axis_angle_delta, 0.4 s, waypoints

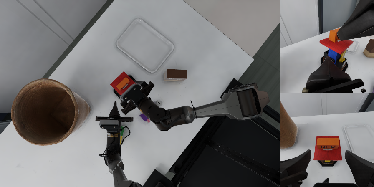R 416 19 169, 73 -6 -68, -10 -99 -2, 85. L 430 105 114, 61 -77 -20, -79 -62 -1, 0. Camera 335 44 938, 5 -6 -100, -77 -64 0

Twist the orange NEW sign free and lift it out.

right position: 0.4 0.2 -0.2; rotation: -0.72 -0.62 -0.32 1.7; gripper: 8.4
left position: 0.1 -0.2 0.4; rotation: -0.90 -0.26 -0.34 1.0
